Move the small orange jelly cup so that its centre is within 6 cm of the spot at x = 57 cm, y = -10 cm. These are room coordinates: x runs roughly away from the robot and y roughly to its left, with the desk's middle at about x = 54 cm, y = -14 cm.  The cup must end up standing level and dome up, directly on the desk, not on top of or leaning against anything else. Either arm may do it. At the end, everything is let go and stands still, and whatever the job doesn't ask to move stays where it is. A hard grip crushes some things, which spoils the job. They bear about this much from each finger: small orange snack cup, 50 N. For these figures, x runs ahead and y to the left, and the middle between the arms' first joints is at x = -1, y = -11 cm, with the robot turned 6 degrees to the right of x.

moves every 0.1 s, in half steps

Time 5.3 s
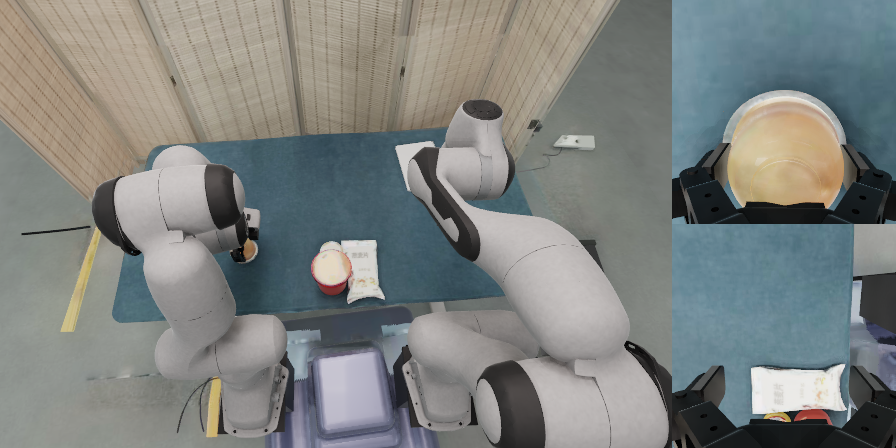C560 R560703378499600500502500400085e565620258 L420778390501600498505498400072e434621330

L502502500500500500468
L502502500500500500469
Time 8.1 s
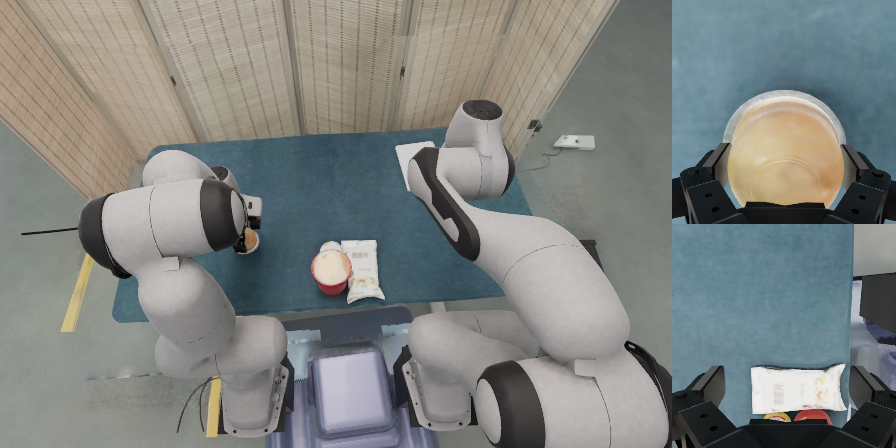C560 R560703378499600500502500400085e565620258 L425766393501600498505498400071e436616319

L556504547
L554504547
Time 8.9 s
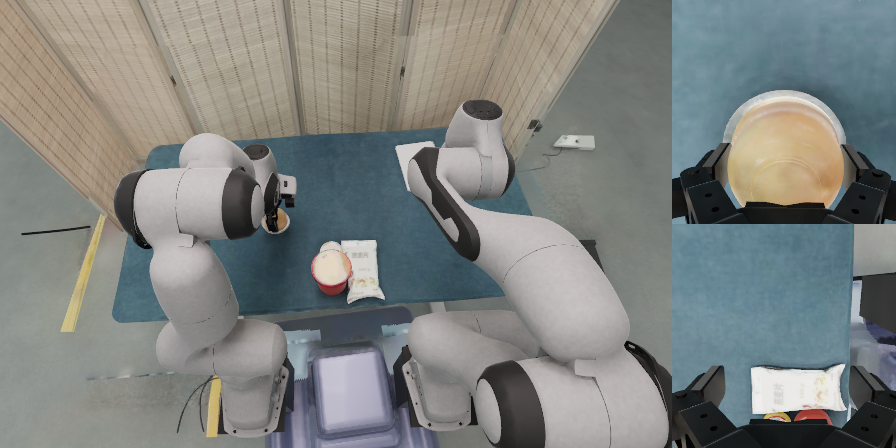C560 R560703378499600500502500400085e565620258 L449766411501600498505498400071e442621330

L556502545
L554502547
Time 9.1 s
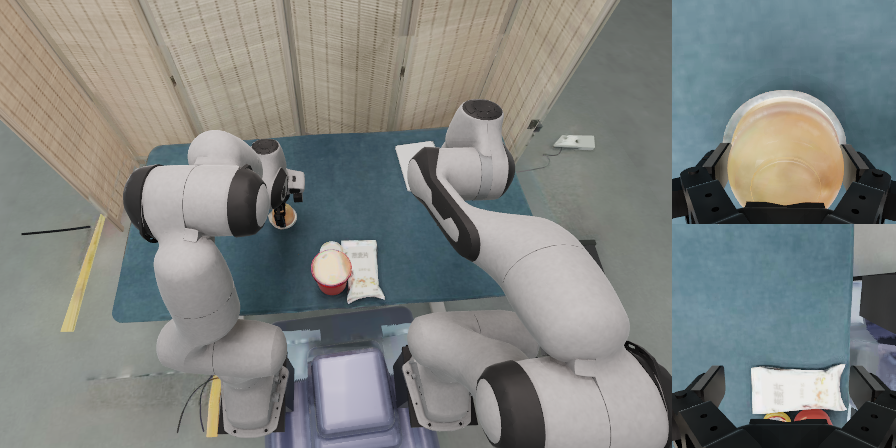C560 R560703378499600500502500400085e565620258 L454766415501600498505498400071e444623333

L556504545
L556504547
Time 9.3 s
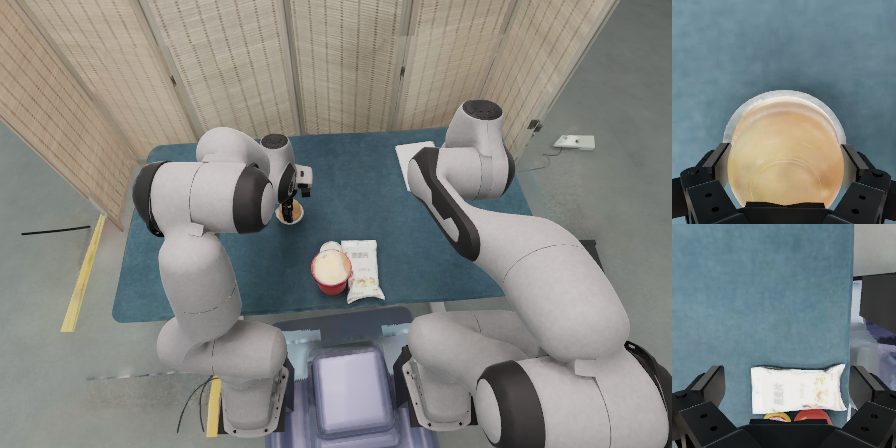C560 R560703378499600500502500400085e565620258 L460766420501600498505498400071e446624335

L556504545
L556504547
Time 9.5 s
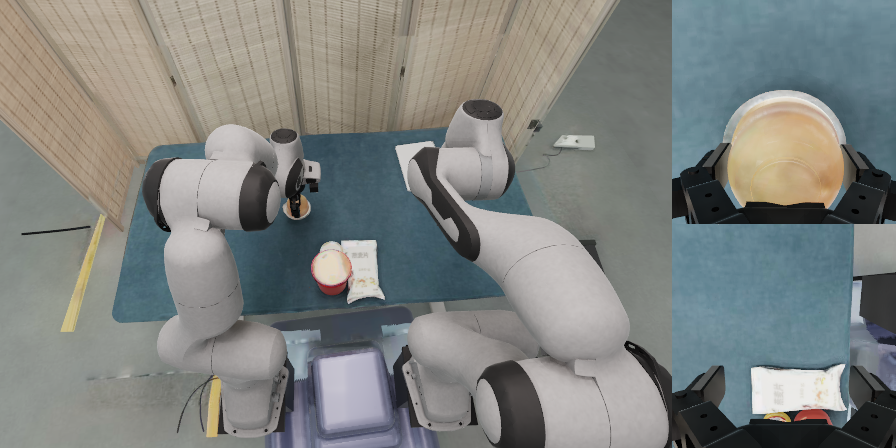C560 R560703378499600500502500400085e565620258 L466766424501600498505498400071e448626338

L556506547
L558508547
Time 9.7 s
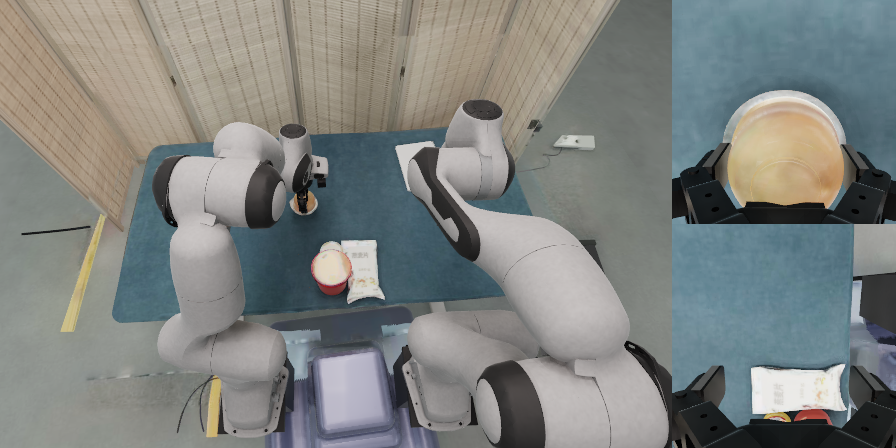C560 R560703378499600500502500400085e565620258 L471766429501600498505498400071e450629341

L552518542
L544524534
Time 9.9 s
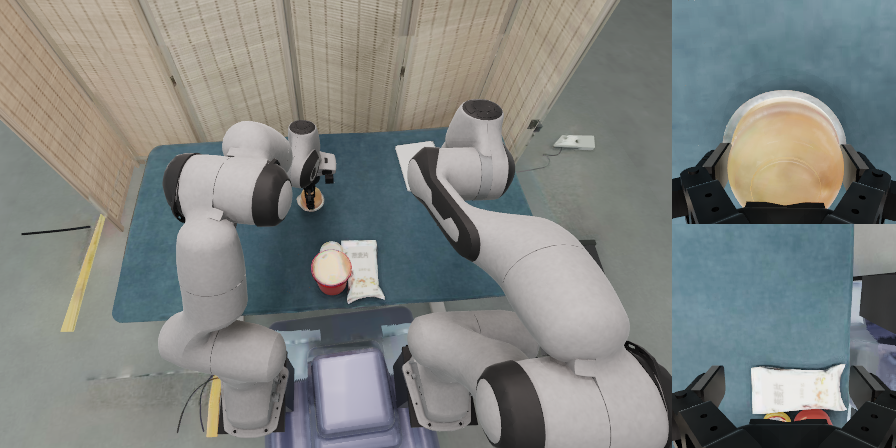C560 R560703378499600500502500400085e565620258 L477768433501600498505498400071e452632344

L529522525
L519522517
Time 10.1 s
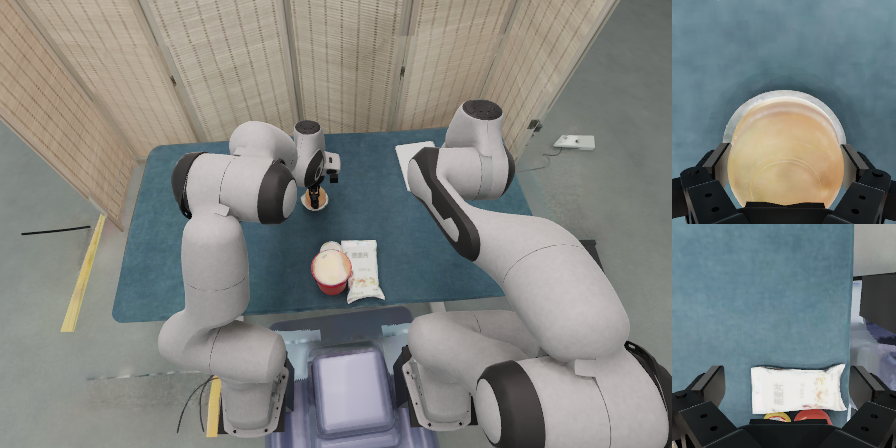C560 R560703378499600500502500400085e565620258 L479770435500600498505498400071e453634347

L513522513
L514528511
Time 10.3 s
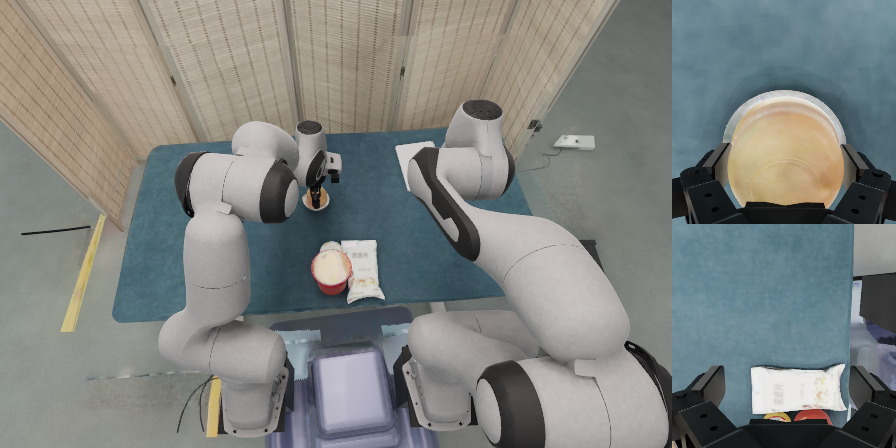C560 R560703378499600500502500400085e565620258 L480772436500600498505498400071e454636349

L514526511
L510514508
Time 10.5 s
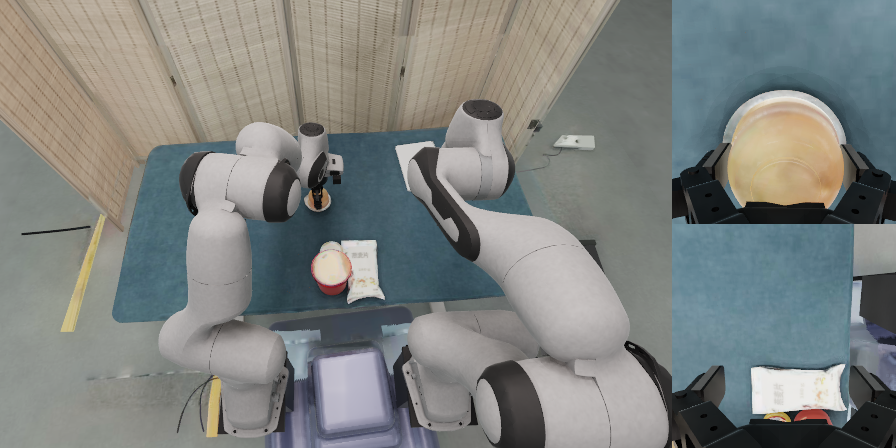C560 R560703378499600500502500400085e565620258 L481774437500600498505498400071e454638350

L506510504
L504514504
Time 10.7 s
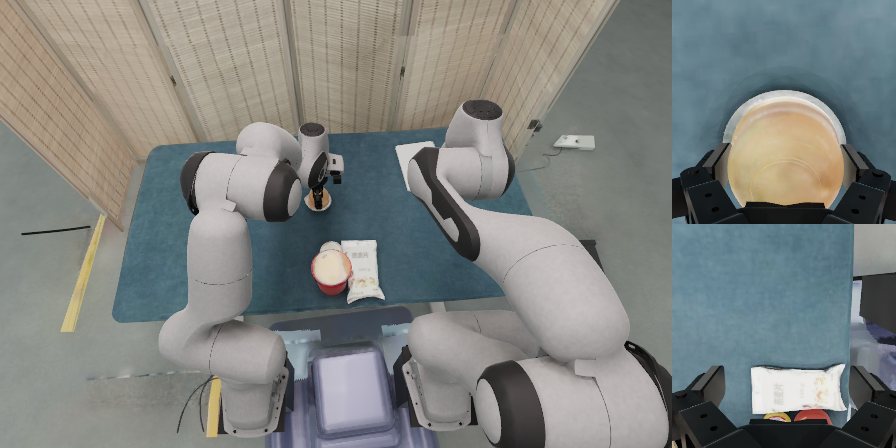C560 R560703378499600500502500400085e565620258 L482775437500600498505498400071e454638350

L504520502
L504522504
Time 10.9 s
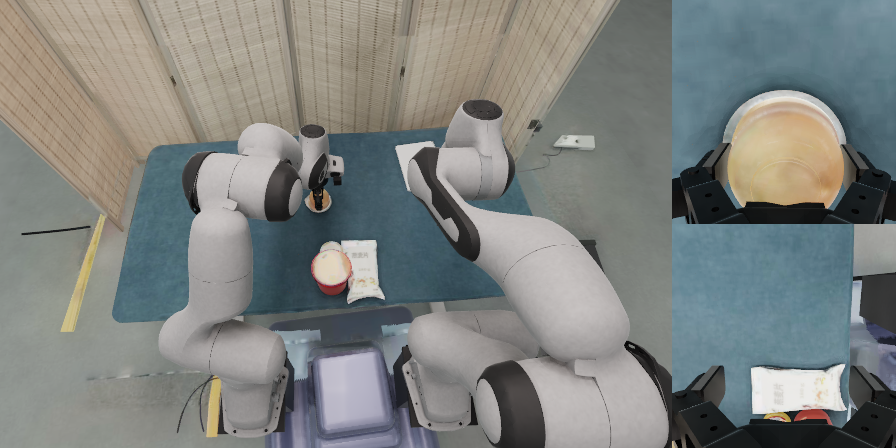C560 R560703378499600500502500400085e565620258 L482777437500600498505498400071e455639351

L504516504
L504508504
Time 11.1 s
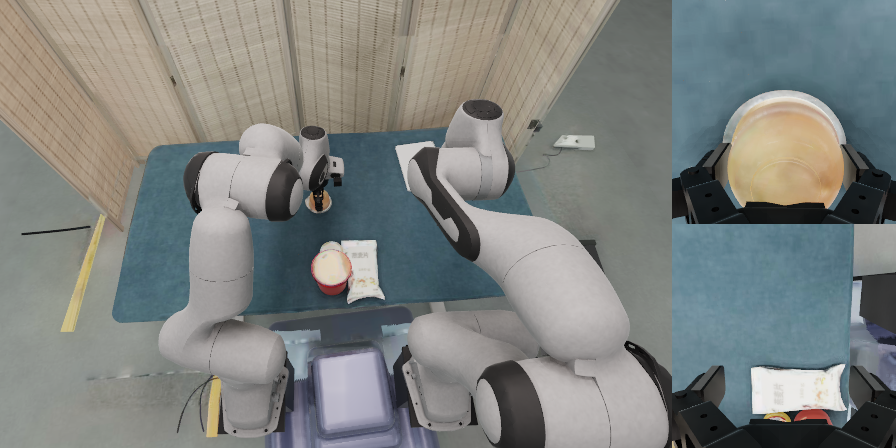C560 R560703378499600500502500400085e565620258 L482778437500600498505498400071e455640352

L502504502
hold
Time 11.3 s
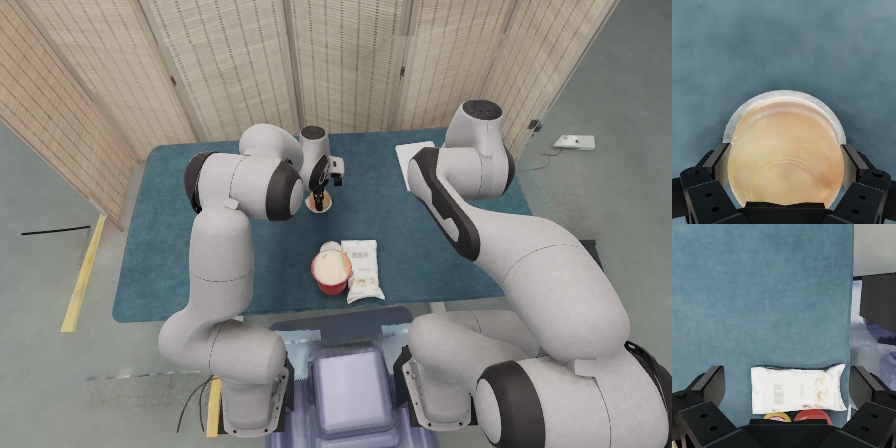C560 R560703378499600500502500400085e565620258 L482778437500600498505498400071e455640352

hold
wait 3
L502500500500500500514
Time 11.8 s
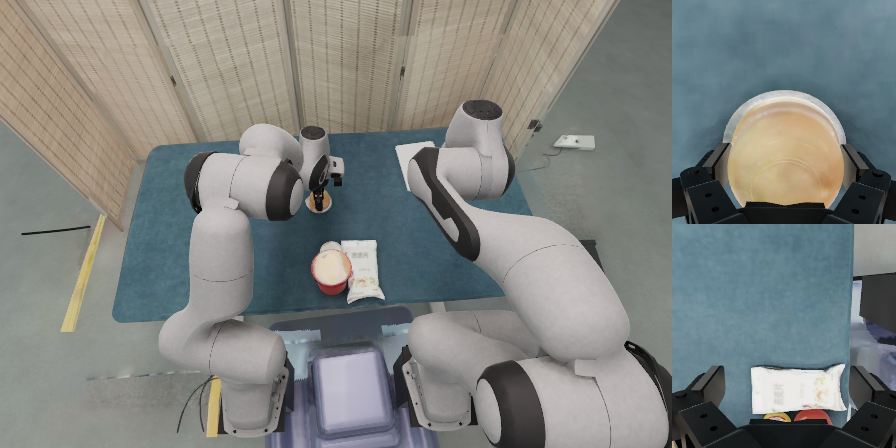C560 R560703378499600500502500400085e565620258 L482778437500600498505498400071e455640352

L502500500500500500514
L502500500500500500514
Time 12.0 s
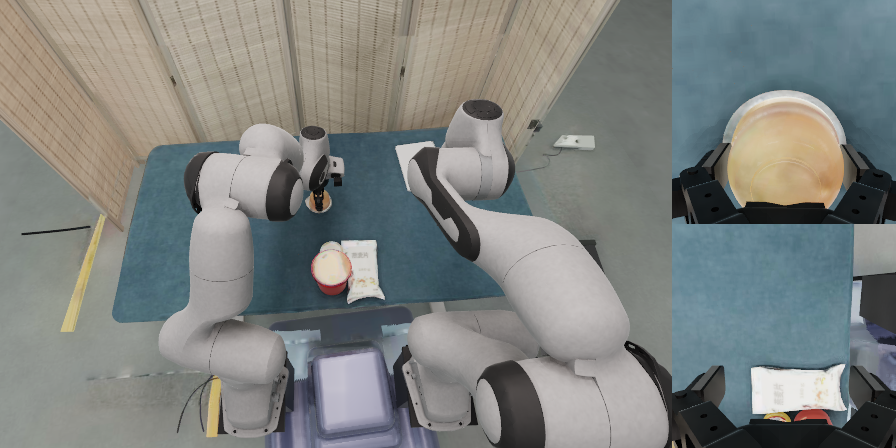C560 R560703378499600500502500400085e565620258 L482778437501600498505498400076e455640352

L500500500500500500513
L500488500
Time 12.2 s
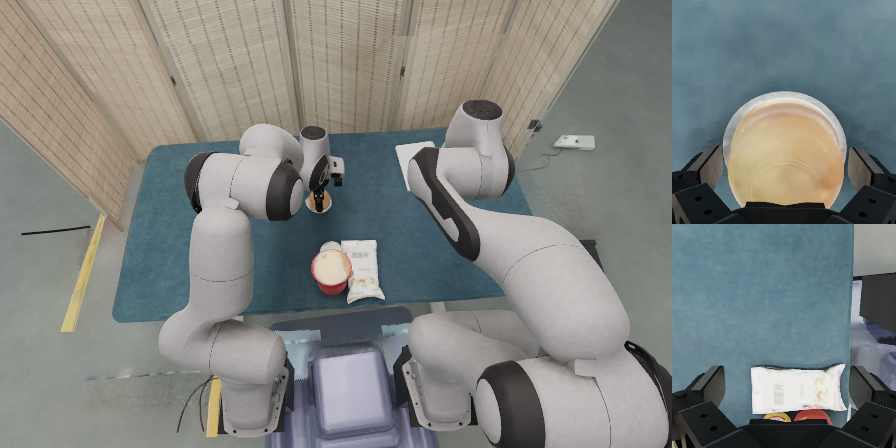C560 R560703378499600500502500400085e565620258 L482778437501600498505498400085e455640352

L500478500
L500454500
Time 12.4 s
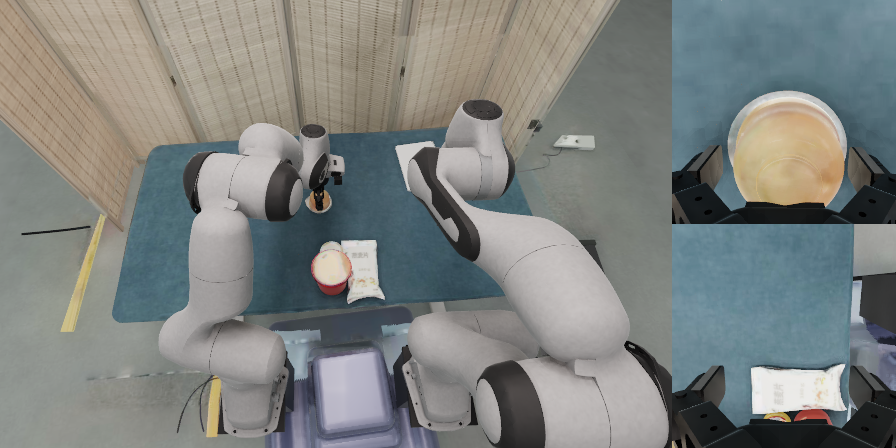C560 R560703378499600500502500400085e565620258 L482775438501600498505498400085e455639351

L498438496
L498420494
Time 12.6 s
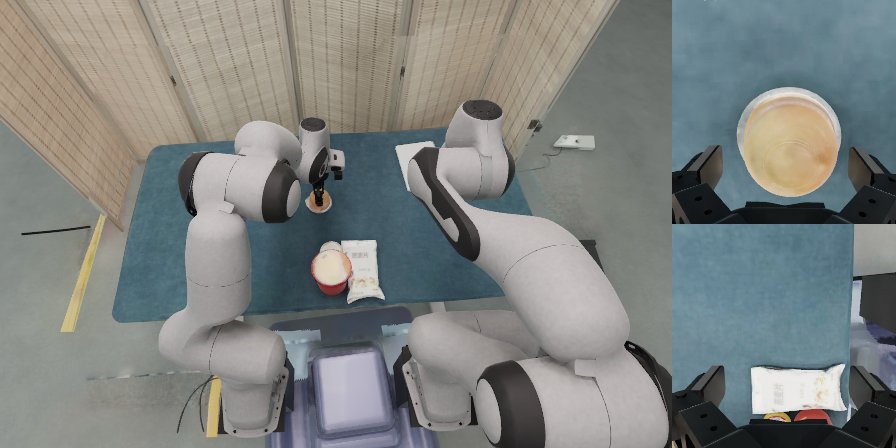C560 R560703378499600500502500400085e565620258 L482768438500600498505498400085e454635348

L498410494
L500420496
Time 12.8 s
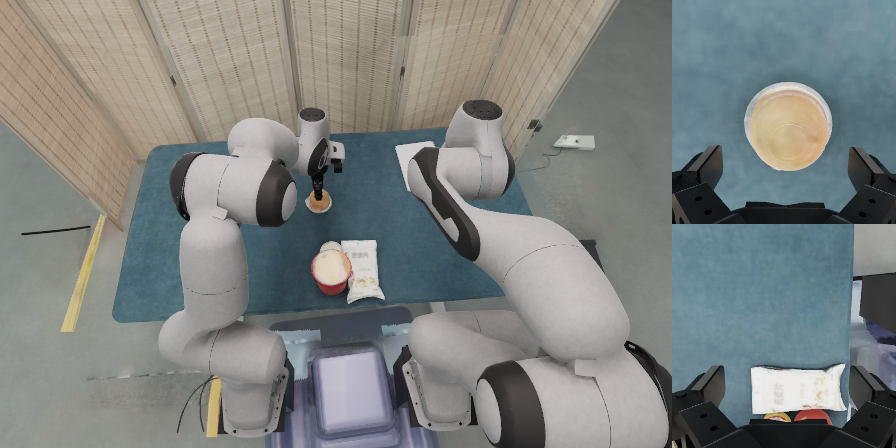C560 R560703378499600500502500400085e565620258 L482759438500600498505498400085e453631344

L500434494
L500472496
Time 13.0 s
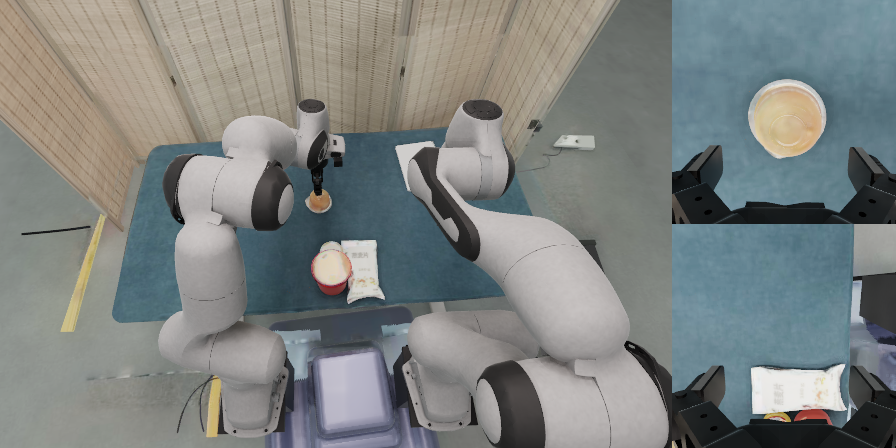C560 R560703378499600500502500400085e565620258 L482754438500600498505498400085e452629341

L500494496
L500504498
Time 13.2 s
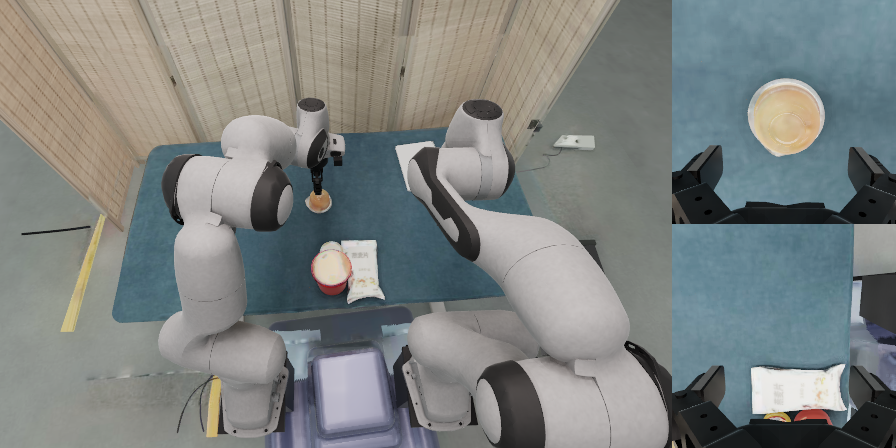C560 R560703378499600500502500400085e565620258 L482753437500600498505498400085e452629341

hold
hold
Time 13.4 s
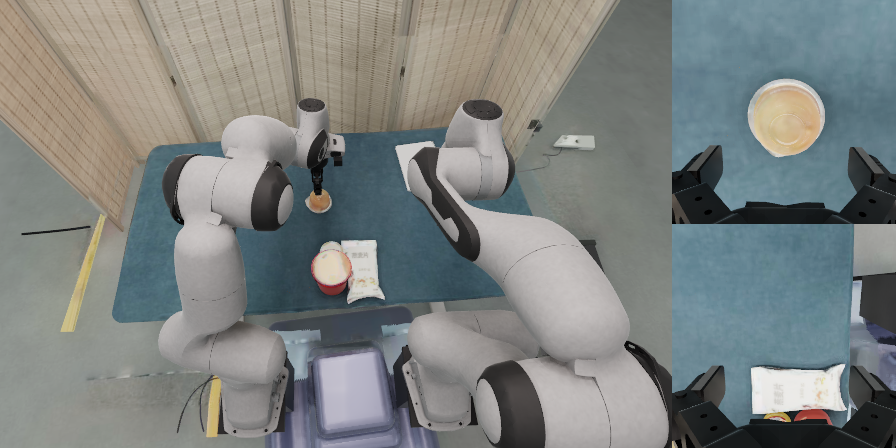C560 R560703378499600500502500400085e565620258 L482754438500600498505498400085e452629341

hold
hold
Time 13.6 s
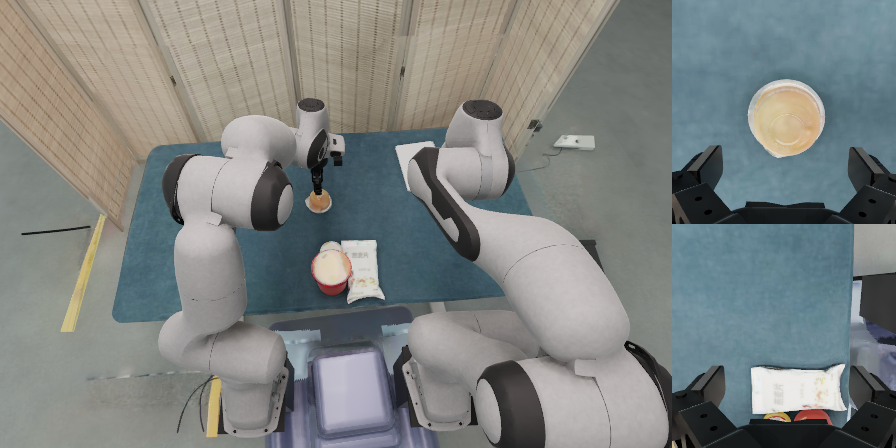C560 R560703378499600500502500400085e565620258 L482754438500600498505498400085e452629341

hold
hold
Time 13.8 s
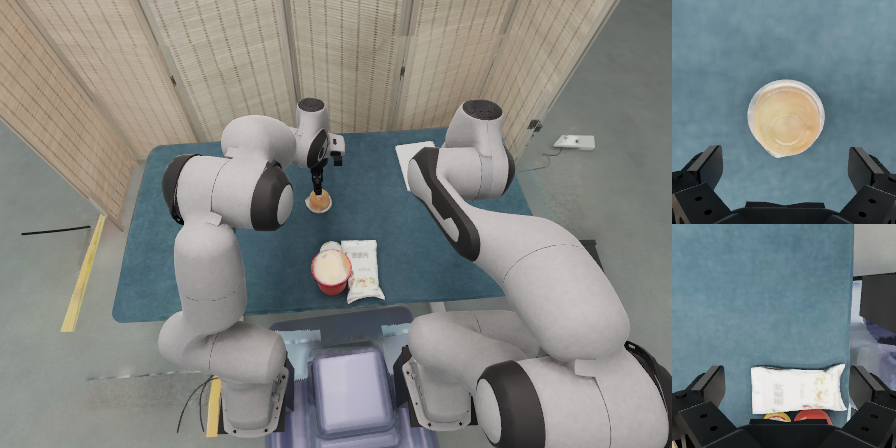C560 R560703378499600500502500400085e565620258 L482753438500600498505498400085e452629341

hold
hold
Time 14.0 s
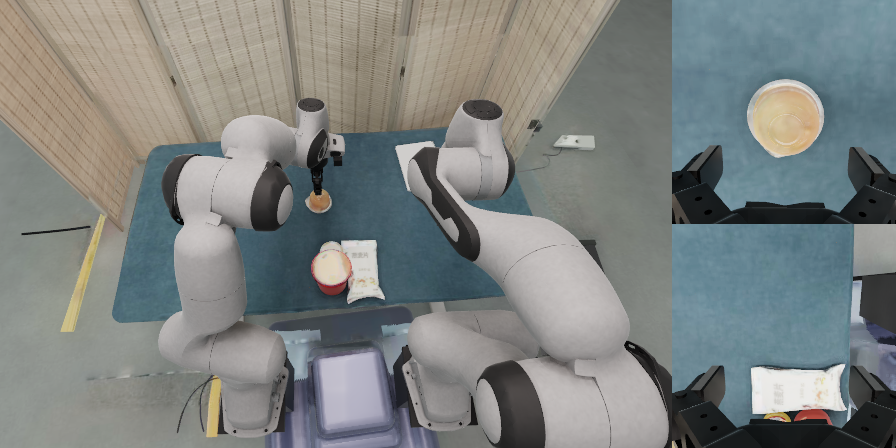C560 R560703378499600500502500400085e565620258 L482753437500600498505498400085e452629341

hold
hold
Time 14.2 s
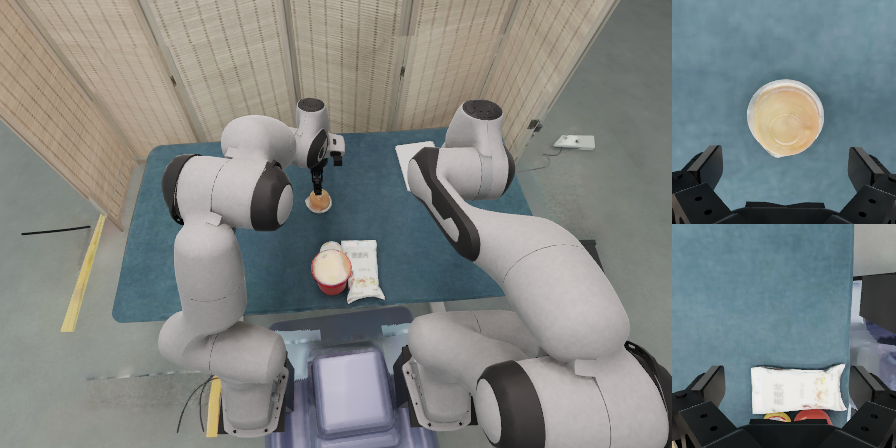C560 R560703378499600500502500400085e565620258 L482753437500600498505498400085e452629341

hold
hold
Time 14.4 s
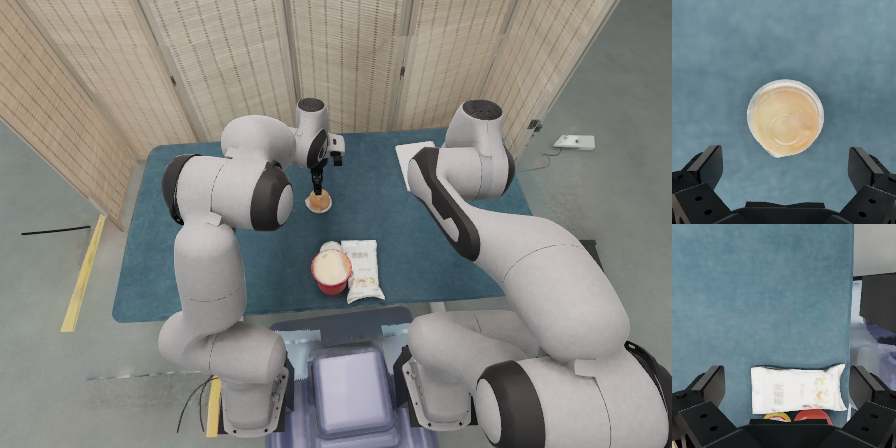C560 R560703378499600500502500400085e565620258 L482753437501600498505498400085e452629341

hold
hold
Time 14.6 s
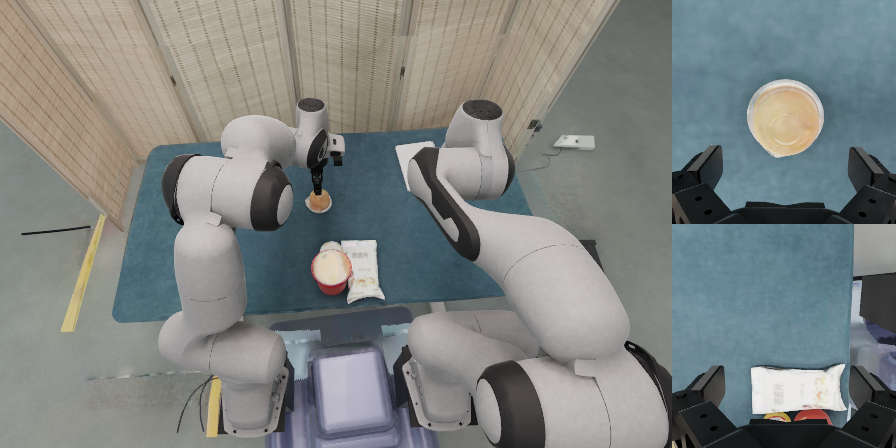C560 R560703378499600500502500400085e565620258 L482753437501600498505498400085e452629341

hold
hold
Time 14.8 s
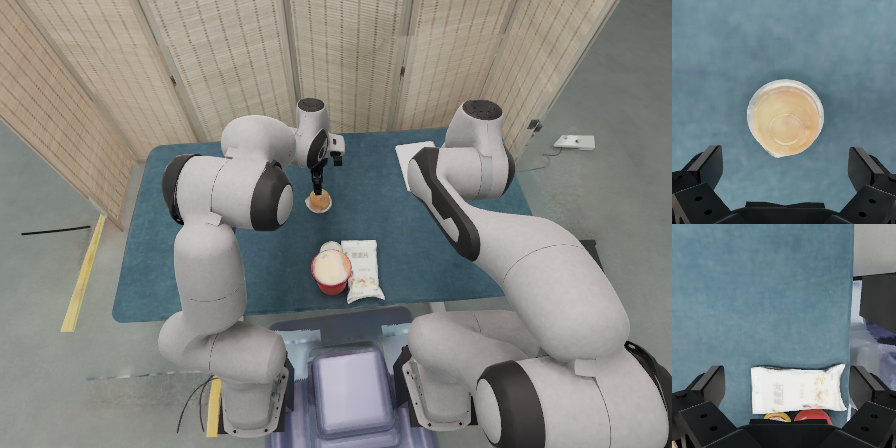C560 R560703378499600500502500400085e565620258 L482753437501600498505498400085e452629341

done
